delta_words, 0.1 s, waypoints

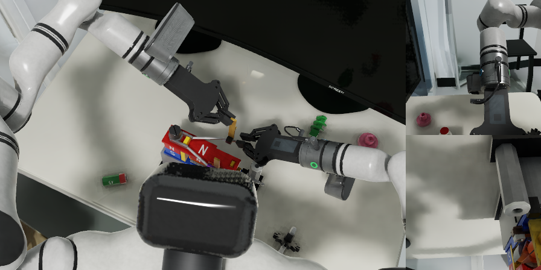R 85 812 367, -77 50 40, -46 -1 -89, 12. L 47 711 366, 77 51 -39, -46 0 -89, 4. Camera 981, 0 91 42, 100 0 0

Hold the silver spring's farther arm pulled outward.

R away 2 tipaway 1 close 1 L down 25 tipaway 0 close 4
